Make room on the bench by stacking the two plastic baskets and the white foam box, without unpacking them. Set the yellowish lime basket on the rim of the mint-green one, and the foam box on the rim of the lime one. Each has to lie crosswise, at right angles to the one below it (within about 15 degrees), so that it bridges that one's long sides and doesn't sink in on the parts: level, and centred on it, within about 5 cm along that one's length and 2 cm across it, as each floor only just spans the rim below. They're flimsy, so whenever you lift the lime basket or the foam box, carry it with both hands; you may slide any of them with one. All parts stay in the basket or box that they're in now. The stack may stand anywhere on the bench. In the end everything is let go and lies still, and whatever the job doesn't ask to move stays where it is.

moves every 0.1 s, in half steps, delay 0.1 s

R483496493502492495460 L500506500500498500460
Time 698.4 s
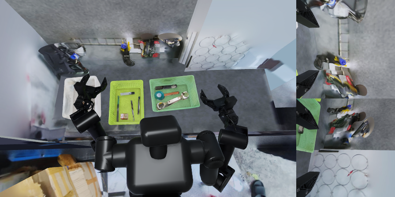C571 R585735349472525592595499530103e584756218 L418738369522527594598498478103e436766253

R464490487503486490460 L500512500499496498460
R446492479505476483460 L502520499497494497460
R436492474507470478460e557442446 L502522499497492497460e504502482
R435502472505468477469e568432446 L504522499497492497471e503502478
R441512472503468478479 L501526496495492498481
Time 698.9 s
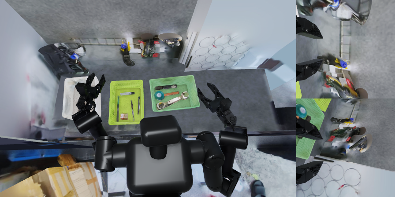C571 R574732345459524588588484545053e590750212 L417741370517527595599496484051e438767251

R444510475503468478489 L504522499497492497492
R445510477505468479500e550458493 L506520500497492497500
R448510478507468478500e553460500 L506518500497492497500e502500482
R451516477503468478500 L504518499497492497500e497500480
R452514479505468477500 L499522496496492499500
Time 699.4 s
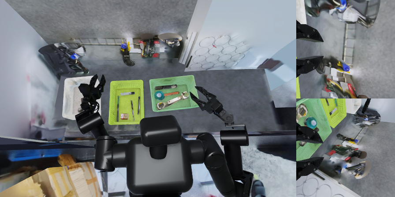C571 R560733339441530575567466566038e603739209 L418746370510530595599493492038e441767248

R453512481507468478500 L503520497495492498500
R453514481505466479500 L506520498497492497500
R453514481505466479500 L504516501497492497500e502500487
R455512482507468478500 L506518500497492497500e495500485
R455514482507468478500 L501518497496492499500
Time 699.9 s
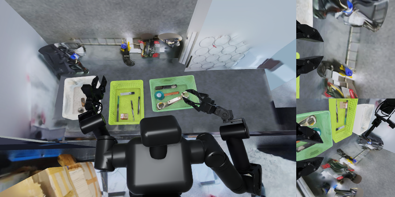C571 R549736334428539558537451579037e614733216 L417750370503533595600491500038e443768246

R455516482507468478500e552468550 L504518499497494497500
R455516482507468478500e552464556 L506518498496494495500
R457520481506468476500 L504520499495492498500e499500490
R457520481506466476500 L504520501495492498500e493500487
R457520481507466478500 L501522497495492498500
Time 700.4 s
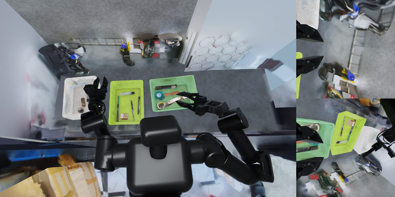C571 R537740329423551540503442581037e626726229 L418754369497536593599489507038e444768244

R458520483509466478500 L504524499494492496500
R458522483509468478500 L508526499494494496500e500500494
R458522483508468476500 L506524500494494496500e493500492
R457524481506466476500 L501530497493494498500
R460526482506466476500 L504530499492496496500
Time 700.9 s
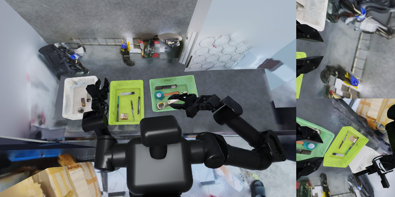C571 R526746325426563522469439573037e635710251 L418760369492540591598487515038e444768243

R462530484508468476500 L508532499492498494500
R464532481508468474500 L507530502494498494500e485498493
R465538479507466472500 L510528503494502496500e473498489
R463540479508466474500 L499532498493502498500
R460540478506466476500 L501530497494504496500
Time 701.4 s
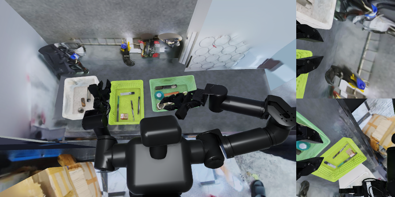C571 R516752321436576507439443555037e629672281 L420767369493545589597484516037e442767242

R458540479505466477500 L506530498494506496500e470496487
R455540480506466476500 L504528499494506496500e458492483
R453542481507466478500 L499528498495506498500
R452546479507468478500 L501526497495508498500
R453550481506468476500 L506526498497508497500
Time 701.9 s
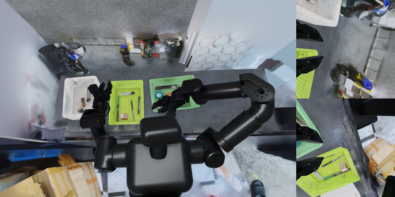C571 R505762316452588496416455531037e606658303 L422774369500549587597480511037e436766240

R452554479507468478500 L506524498497508497500e462490484
R454550484506472481500 L508524497497508497500e460488484
R467538484504480486500 L501520497496506499500
R471532491503484490500 L506516498
R478530493502488493500 L506512500
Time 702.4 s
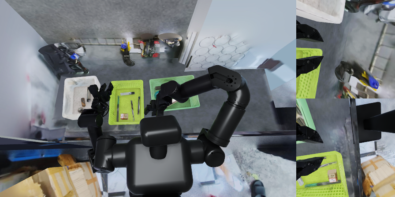C571 R496774312468594491405469508037e583658316 L423778369506551586597478506037e430765238

R480528492502490493500 L506510500499504498500e475492490
R485522493502492493500 L506508498e471490489
R485518495501494496500e486528515 L499510496
R489514498501494497500e496532514 L504508499
R490512495 L504508499
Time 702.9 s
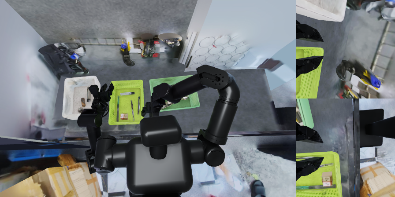C571 R492779311474596491403474500037e574662320 L424780369508551586597477504037e427763236

R490510497501496497500 L502506499e482492496
R490510497 L502506499497502499500e479492495
R491510499501496497500e498528511 L499508498
R494508500e506532511
R494504496
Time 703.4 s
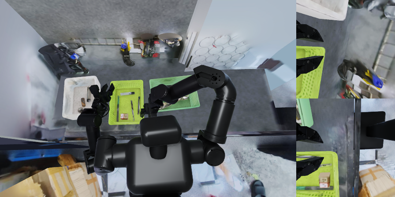C571 R490782310477597491403476497037e573666322 L425781369509552585597476504037e424763236

hold
hold
hold
R491520499 L502520499502502499500
R483536500499498498500 L502538499
R486532496 L506542492
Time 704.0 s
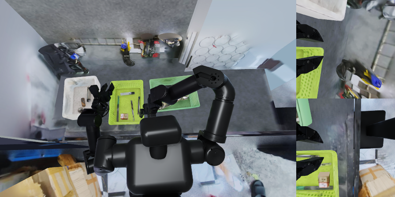C571 R488784310476597491403476497037e573670323 L425782370510550586597476503037e424762235

R490526497e500544511 L509534495
R493526498e508548512 L508528497
R492526496 L509530497
R493520498 L508524497
R494516500 L508520497e488494491
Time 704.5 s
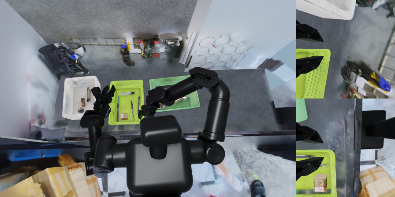C571 R486791310477597490403477496037e571678325 L425789370510551586597476503037e424762232

R496516499e508534504 L508516497e488494491
R496514501e514538504 L505518496
R495514498 L506516498
R496512499 L506516498
R498510501 L505512496
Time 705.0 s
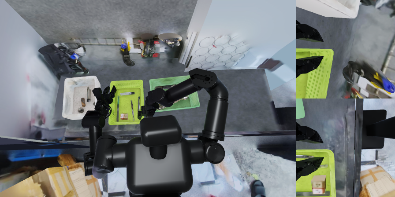C571 R485794310477597490403477496037e571684326 L426792370510551586597476503037e423761232

R498506501500500500463e507518502 L505508496500500500463
R498502501500500500463e509516501 L504506499500500500463
R498500501500502500473 L504504499500500500473
R500500500500502500491 L499504498498500501493
R504502501500500500495 L501500497500500500495
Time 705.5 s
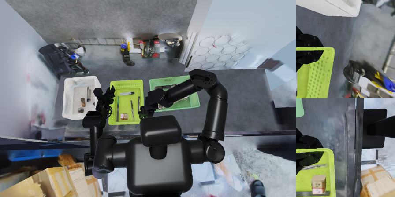C571 R484795310477597490403476496006e572686326 L427793370510551586597476503006e423761231

R504502501500500500495 L501500497500500500495
R504502501499500498495 L501500497500500500495
hold
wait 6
R503488501 L500488500
R503474501 L500474500
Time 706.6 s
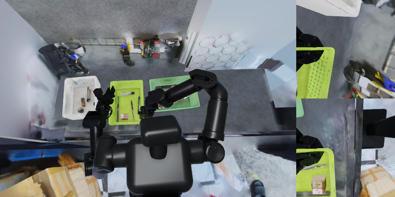C571 R485794309477597490403477497006e572686326 L427793369510551585597476503006e424761231

R501448504 L501444502
R501428508e531474493 L500420506
R515410514e550462486 L515398512
R531400516 L530390513
R550402522503500503495 L549390519504498501495
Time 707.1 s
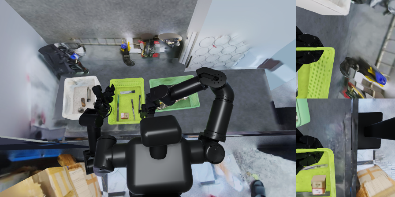C571 R488780309478597488403478496006e579680324 L430780368510553584597476503006e424762236

R563410527 L561396523506498500495
R566434525505500502495 L566418523506498500495e530510566
R564454524 L563438522506498500495e517504549
R560466519 L561458517
R564478520501500502495 L565472515
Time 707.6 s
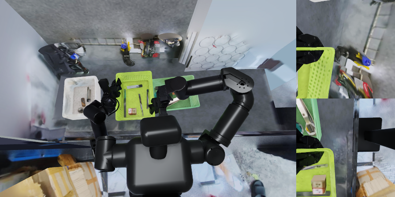C571 R504763313478597489403477495006e598671315 L445763371509552585597476505006e433766251

R569488520 L567480516
R568494518501500502495 L569488514502498499495e509500514
R569494520 L570488513e500498513
R571496519 L572496512
R571496519502500499495 L570494513
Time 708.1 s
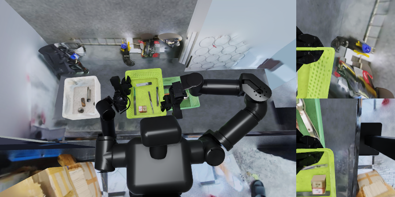C571 R521761316478597489403477493006e613673305 L462760374507552585597476506006e439766256

R569496520 L570494513502498499495
R571496521 L570492513e505498521
R571496519501500502495 L570494511e497496527
R569496520 L569494514
R569498520 L570494513501500502495
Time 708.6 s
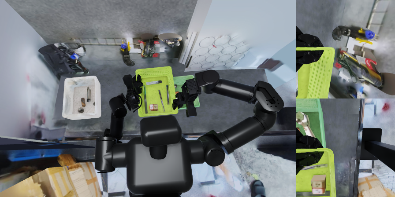C571 R539761319478597489403477492006e624677294 L479760376507552585597476507006e443766260

R569496520501500502495 L569492514
R569498522 L570494513503498501494e508492533
R569500522 L570496513e498492537
R564502518 L565500511501500502495
R540498516 L543496508
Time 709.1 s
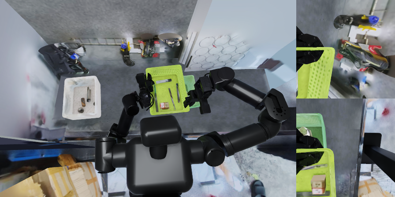C571 R557762323478597488403477490006e629681286 L496761379505552585597476509006e448765266

R531500516503500501495 L534496507e492492526
R531500516 L532498508e481490530
R531502515 L532498508
R525502510 L527498505
R520500510 L523498505
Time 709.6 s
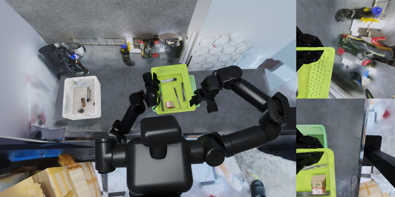C571 R566763325478597488403477490006e631683283 L504762380505552585597476509006e449764271

R516500509 L520498503e478490529
R512500511 L516496503e471488532
R510500511 L514496504
R512498511 L514496504
R512498511 L516496503503500501495
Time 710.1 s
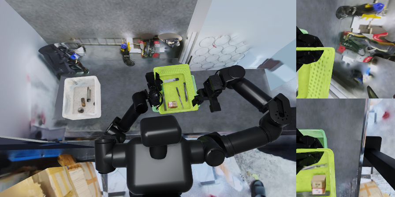C571 R570764325478597488403477490006e632683282 L508762381505552585597476509006e447762275

R510498509 L512496504e485490522
R503498508 L507496502e480490522
R498496507 L503494501
R498496507 L501494502
R498496507 L501496502
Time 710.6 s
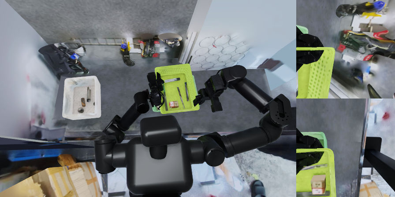C571 R571764325479597488403477490006e632684282 L510762381504552586597476510006e446761277

R498496507 L501496502
R498496507 L500496500
R498496507 L500496500
R498496507 L500496500
R498496507
R498496507
R498496507
R498496507
R498496507
R496504508 L501504504
R494512508 L500512506
R492514507 L500516506
R493510505500504500495 L499514504501502502495e475492513
R492506503 L501510502e472490516
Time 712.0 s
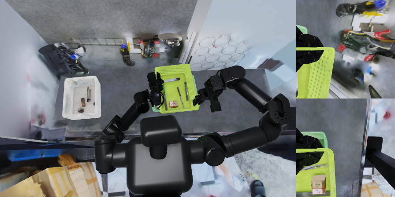C571 R571766326478597488403477490006e632684282 L510764382505551586597476509006e445761277

R492508503 L499508503
R495510504 L500510500
R495510504 L500512500
R497504503503500501532 L502508499500502500532
R497502503503500501532 L501506497498502501532e489496506
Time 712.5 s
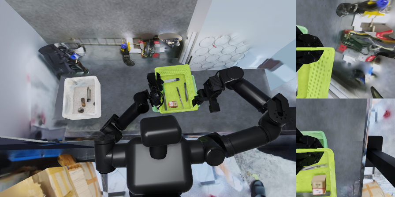C571 R571768327478597489403477492008e632685283 L510767383505551586597476508008e442760279

R496500495500498500527 L499502498499500503526e492496507
R495500493498498501511 L497498503501500502509
R495500493
R496502495 L496500501
R496502495 L496500501
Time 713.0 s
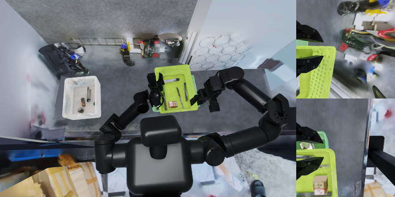C571 R571768328478597490403477492036e632685282 L510767382506551585597476507036e441760279

R496502495 L496500501
R495502493 L496500501
R495502493 L496500501
R495502493 L496500501
R495502493
R495502493
R497500497
hold
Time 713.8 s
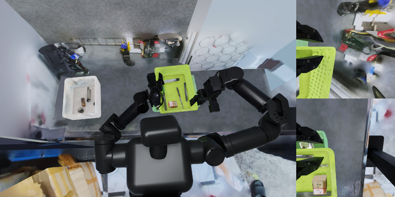C571 R570769327478597489403477492036e632685283 L510767382506551586597476508036e440760280

hold
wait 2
R504482499500500500510 L494476500500500500511
R508466499500500500510 L487450500500500500511
R517442505502500499508 L468420501504498499508
R519426506 L454410497
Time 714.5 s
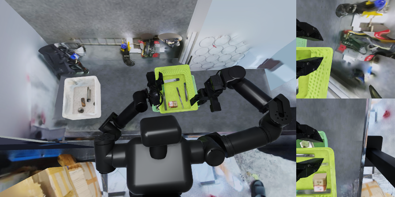C571 R571764326478597488403477491044e632684282 L508762382506552585597477508045e439759281

R506434511500502500500 L437444490502498495500
R491450512497504499500 L430478487502498493500
R485456512495504498500 L423508481501498496500
R491472510 L451508488
R477484508496504499500 L450510486499500496500
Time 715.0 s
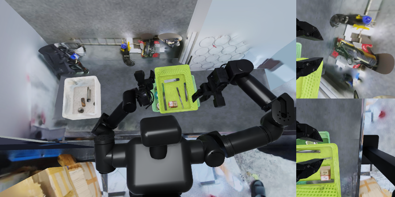C571 R570750328478596486403477494046e631680283 L493753379506550586596473509046e429758278

R461488503491506499500 L442508480500500494500
R453486504490506497500 L421510479e451502441
R471492502495504498500 L452510485499498498500e476504457
R470496500495504498500 L452510485
R458496500493506498500 L442508480498500494500
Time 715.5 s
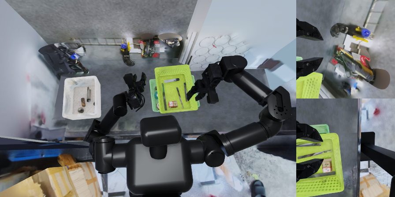C571 R562747329477596481403477501046e627676288 L480754376507550586595470509046e419757268

R448496497491504499500 L422510479
R468498499493502498500 L448510485
R468500499493504498500 L452510483499498498500e472492457
R458500500491508499500 L442508480e466486446
R448500497492508501500 L424512476
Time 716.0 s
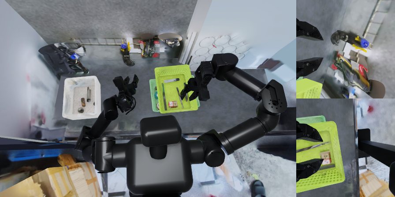C571 R551746329477594476403478507046e623673294 L467755372509550586594467510046e409754258

R467500497 L450510484
R466500495496504499500 L452510483497498499500
R456502496491508499500 L442508480
R447504495491506499500 L424510476
R467504497496504499500 L451512481
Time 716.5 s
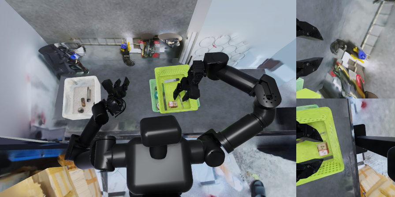C571 R541746328475593471403479515046e618670299 L452756368509550586593465510046e399748247

R467502497494506500500 L451512481
R456504495492508501500 L441510478496500499500
R447506495492510501500 L426512476e483472447
R467504497496506499500 L452510483e495488463
R469506496496506499500 L449512482
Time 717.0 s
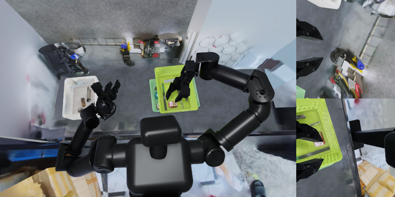C571 R530747328473591468405480523046e612669304 L438758364508551586593466511046e393741235

R456506495494508500500 L441512478496500501500
R448508491492510501500 L424516476495498504500
R466506495494506500500 L452512483
R468508494494506500500 L449512482496500501500
R456510496494510500500 L441510478496502501500
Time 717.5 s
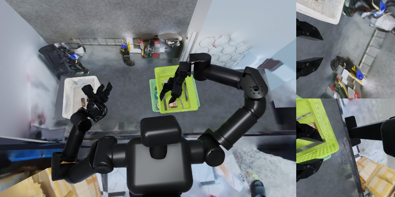C571 R521749327470589465407481531046e607668308 L425759360508552585594467512046e392737227

R449510495494512500500 L422512477495498504500
R468506494496506499500 L451510481
R468508492494506500500 L452510483497498503500e506498481
R457512494492512501500 L442510480497502503500
R451514494494512500500 L424510476496500506500
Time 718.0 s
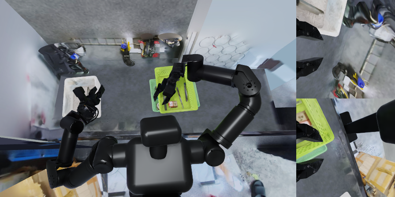C571 R511751326466586463410482540046e602668312 L411761356507555583595470511046e392733221

R468510494496506499500 L449508482
R468510492496506499500 L452510483497498503500
R457514494494512500500 L442510480495500504500
R451516492492514501500 L424512476494500506500
R469510492496508499500 L450508484
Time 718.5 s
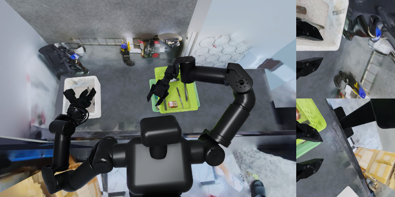C571 R500754325462584462415485550046e596669316 L396763352505557582596474512046e392730217

R470512494496506499500 L452508483497500503500e504498492
R459516493494510500500 L442510480496502506500e502496493
R452522491494512500500 L424508478496498508500
R470514494496508499500 L453506483
R470514494496508499500 L455510482495500504500
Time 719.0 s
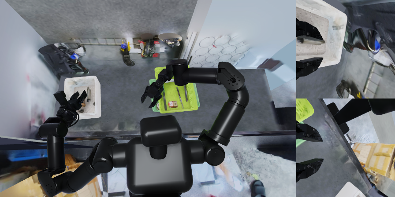C571 R491758323459582461419487558046e590670319 L382764348503559580597480512046e391728216

R460518495494512500500 L441512478494502506500
R454524491494510500500 L426512476494502508500
R471516496496506499500 L454508484496500506500
R472516493496506499500 L454510484496500506500
R462522494496510499500 L444512480496502506500
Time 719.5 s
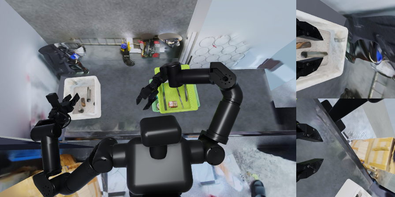C571 R482763322456581461424490565046e584673322 L369767344500562578598485511046e390724215

R458528489494510500500 L432514475494500506500
R472518493496506499500 L453510483496500506500
R479516495497506499500 L464508487498502505500e497498503
R480516497 L466510489497502503500e499500503
R483516493497504499500 L466508489
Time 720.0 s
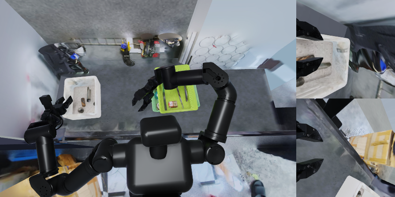C571 R475768320454580461429493570046e578676324 L357769340498565576599491510046e388721214

R484514497e496524506 L476506492497500503500
R487510498498504501500e498524505 L480506492
R488508496 L483504495
R491506499 L485504493
R493504498 L487502494499500503500
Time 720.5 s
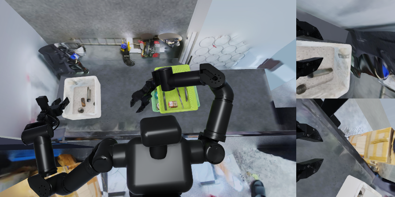C571 R472771320453579461431494572046e576680325 L351771338497566575599493510046e388721215

R493504498498502501500 L487502494
R491504499 L488502496
R493506498 L490504495
R496502499 L494502496
hold
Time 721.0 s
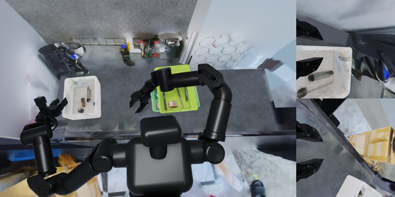C571 R470772319452579461432495573046e575681325 L348771337496566575599494510046e387720215

hold
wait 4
L500524500498502501500
L501544497
L505542496
L504532499
